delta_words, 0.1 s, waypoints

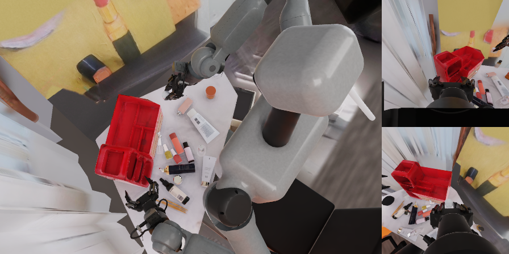R -99 1167 467, -49 87 -5, -8 1 100, 34. L -209 1191 114, -50 58 64, 78 -1 62, 89. Camera 1422, 0 96 27, 100 0 0

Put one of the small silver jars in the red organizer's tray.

R left 35 up 12 near 14 cw 2 close 34
